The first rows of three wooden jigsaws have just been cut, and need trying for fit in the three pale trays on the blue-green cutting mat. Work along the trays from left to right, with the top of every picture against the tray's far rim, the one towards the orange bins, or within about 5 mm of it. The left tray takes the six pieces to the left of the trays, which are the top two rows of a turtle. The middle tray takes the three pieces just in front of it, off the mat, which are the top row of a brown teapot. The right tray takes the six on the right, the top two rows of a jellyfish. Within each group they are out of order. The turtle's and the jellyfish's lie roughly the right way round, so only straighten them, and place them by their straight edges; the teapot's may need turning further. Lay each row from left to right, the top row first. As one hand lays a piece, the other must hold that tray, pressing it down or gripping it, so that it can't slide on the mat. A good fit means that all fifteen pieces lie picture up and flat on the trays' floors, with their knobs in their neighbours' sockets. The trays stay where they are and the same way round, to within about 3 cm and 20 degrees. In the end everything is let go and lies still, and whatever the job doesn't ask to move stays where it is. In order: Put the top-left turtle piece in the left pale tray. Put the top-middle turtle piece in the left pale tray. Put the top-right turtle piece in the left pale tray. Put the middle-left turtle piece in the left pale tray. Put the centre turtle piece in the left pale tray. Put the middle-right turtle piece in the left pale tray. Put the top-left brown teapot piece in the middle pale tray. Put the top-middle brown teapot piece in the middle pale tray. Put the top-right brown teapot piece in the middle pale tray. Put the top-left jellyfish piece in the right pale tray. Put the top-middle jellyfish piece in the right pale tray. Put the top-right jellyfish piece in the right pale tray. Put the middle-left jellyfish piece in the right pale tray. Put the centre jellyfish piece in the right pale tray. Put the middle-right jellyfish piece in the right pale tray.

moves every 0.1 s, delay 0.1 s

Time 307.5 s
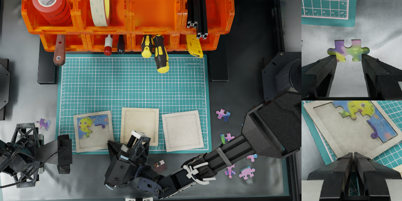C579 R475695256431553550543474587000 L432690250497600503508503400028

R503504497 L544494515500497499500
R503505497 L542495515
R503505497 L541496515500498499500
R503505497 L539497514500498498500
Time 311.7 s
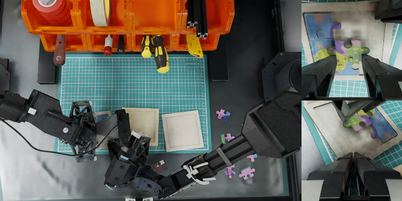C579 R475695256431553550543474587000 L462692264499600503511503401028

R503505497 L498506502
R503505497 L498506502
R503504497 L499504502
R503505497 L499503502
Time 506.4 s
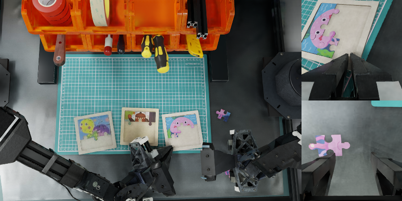C579 R564694244501600500496500600040 L519693253568552552543528414000

R502503486 L498506500
R502503486 L498506500
R502503486499501500500 L498505500
R502503486 L498505500
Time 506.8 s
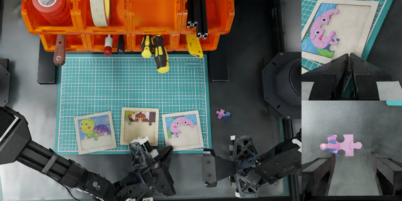C579 R564695241501600500497500600040 L519693253568552552543528414000

R501503488 L498506500
R501502491 L498506500
R500501494 L498506500
R500501495 L498506500
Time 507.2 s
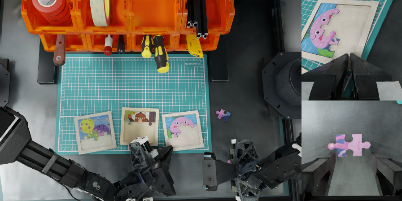C579 R565695239501600500497500600040 L519693253568552552543528414000

R500501495 L498505500
R500501495 L498506500
R501501496 L498506500
R500501498 L498505500
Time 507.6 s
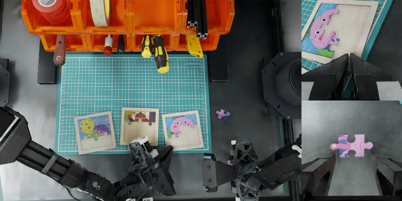C579 R565695238501600500497500600040 L519693253568552552543528414000

L498505500
L498506500
L498506500
L498506500
L498505500
L498505500
R500502500 L498506500
R501505501 L498506500
R501506500 L498505500
R502507501 L498505500
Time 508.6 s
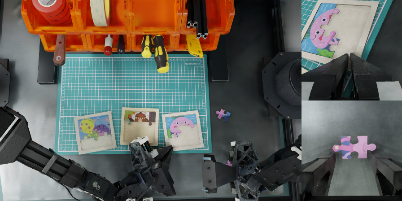C579 R564696237501600499497501600040 L519693253568552552543528414000

R503505502 L498506500
R503504503 L498506500
R504504504 L498506500
R504504504 L498506500
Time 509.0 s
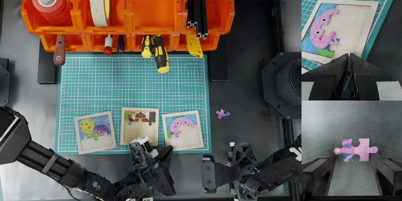C579 R564697237500600499497501600040 L519693253568552552543528414000

R504503504 L498505500
R504503504 L498506500
R504503504501499499483 L498506500
R503503503501499499483 L498506500
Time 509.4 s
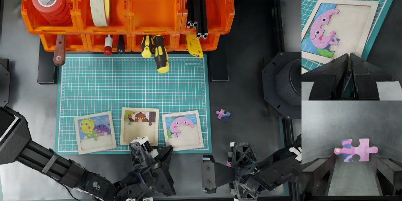C579 R564697237500600498497502600036 L519693253568552552543528414000

R503502504501499499489 L498505500
R502502502 L498505500
R501502501 L498506500
R501501501 L498505500
R501498501500500500506 L498505500
R501495501 L498506500
R501491508 L498505501
R500488514501499500500 L498505500
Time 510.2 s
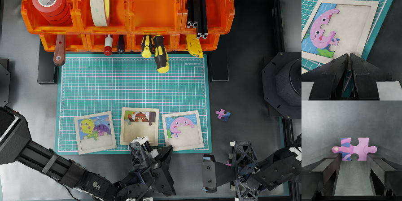C579 R565697238501600500497500600028 L519693253568552552543528414000

R491483523 L498505500
R483481531500499501500 L498506500
R483483528 L498505500
R478486527500500501500 L498506500
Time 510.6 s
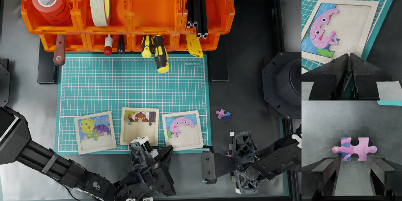C579 R563693247502600501495499600028 L519693253568552552543528414000

R473489527 L498505500
R473490525500499502500 L498506500
R466491522 L498505500
R462493518499499503500 L498506500
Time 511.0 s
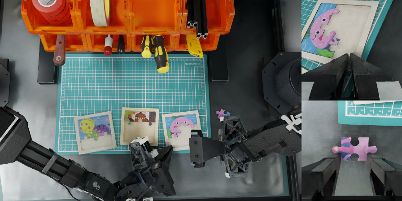C579 R556692255503600503493498600028 L519693253568552552543528414000

R463495516 L498506500
R464499516500500501500 L498506501
R466501512 L498505500
R467501510500500501500 L498506500
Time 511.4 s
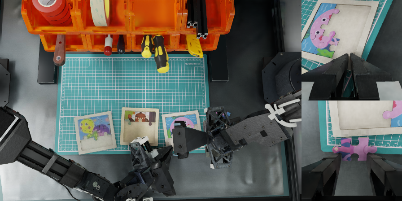C579 R545692260502600502491498600028 L519693253568552552543528414000

R471500509 L498505500
R475499506500500502500 L498505500
R479499504 L498506500
R482499503 L498506500
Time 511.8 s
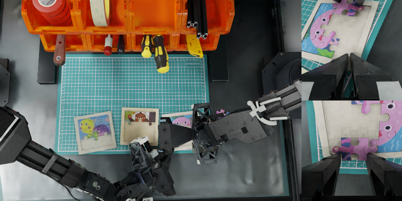C579 R538694262502600503491497600028 L519693253568552552543528414000

R483499503 L498506500
R484498503500500501500 L498506500
R484497503 L498505500
R487497503 L498505500
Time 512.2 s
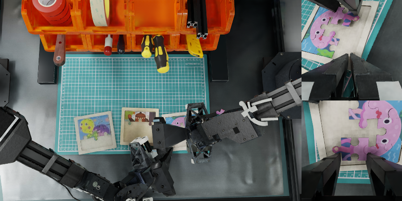C579 R535695263503600504490497599028 L519693253568552552543528414000

R489497503 L498505500
R491497504 L498506500
R491497504 L498506500
R492497503 L498506500
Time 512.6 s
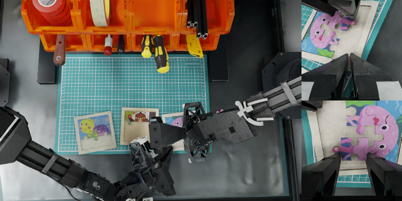C579 R534695263503600504490497599028 L519693253568552552543528414000

R492497502 L498506500
R492496502 L498505500
R492496502 L498506500
R492495502 L498506500
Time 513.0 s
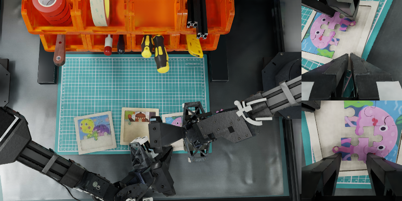C579 R534695263503600504490497599028 L519693253568552552543528414000

R494496502 L498506500
R496497500 L498506500
R497497500 L498505500
R499499500 L498506500
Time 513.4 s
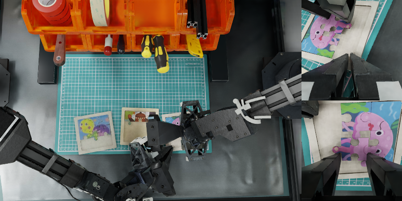C579 R532695264502600503491497600028 L519693253568552552543528414000

L498505500
L498506500
L498506500
L498506500
L498506500
R499500500500498501500 L498505500
R498501501500497500500 L498505500
R498502502 L498505500
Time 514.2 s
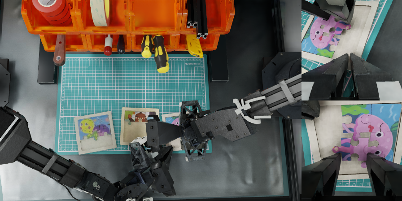C579 R532695264501600503489497599028 L519693253568552552543528414000

R498502502 L498506501
R498502501 L498506501
R499503501 L498505500
R499504501 L498505500
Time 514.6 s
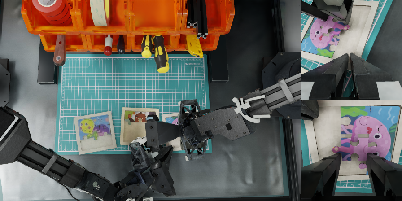C579 R531695264501600503488497599028 L519693253568552552543528414000

R500504501 L498506500
R500504501 L498506500
R500504501 L498505500
R500504501 L498505500
R500504501 L498506500
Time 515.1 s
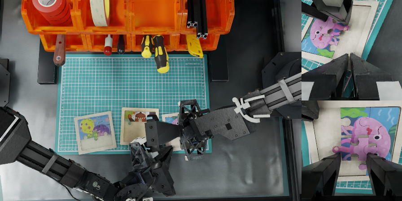C579 R531695264501600503488497599028 L519693253568552552543528414000

R500503500 L498506500
L498505501
L498506500
L498506500
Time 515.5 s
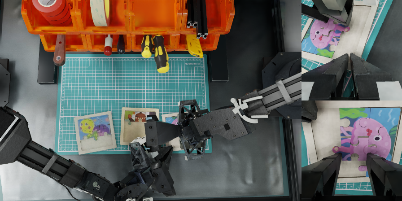C579 R531696265501600503488497599028 L519693253568552552543528414000

L498505501
L498505500
L498506500
L498506501
L498505500
R500499500500500501514 L498505500
R500499500500500501508 L498506500
L498506500
L498505500
